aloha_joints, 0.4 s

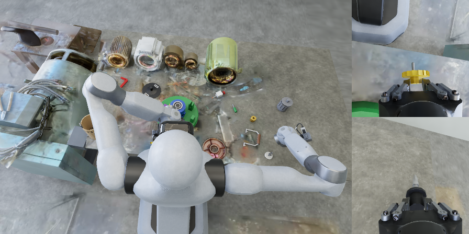R joints 48 1 -119 87 142 18 66, 216 -780 67, -21 -70 -68, -97 4 25, 30. L joints -44 -70 97 -117 -3 8 72, 291 119 102, -3 32 -95, -10 94 32, 24. Camera -170 2 1291, 46 0 -89, 2 -100 1
[-0.773, -1.226, 1.700, -2.041, -0.055, 0.140, 1.261, 0.27, 0.835, 0.016, -2.084, 1.526, 2.472, 0.306, 1.154, 0.33]

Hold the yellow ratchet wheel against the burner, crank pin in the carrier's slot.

[-0.814, -1.237, 1.711, -2.050, -0.084, 0.135, 1.242, 0.00, 0.835, 0.016, -2.084, 1.526, 2.472, 0.306, 1.154, 0.00]
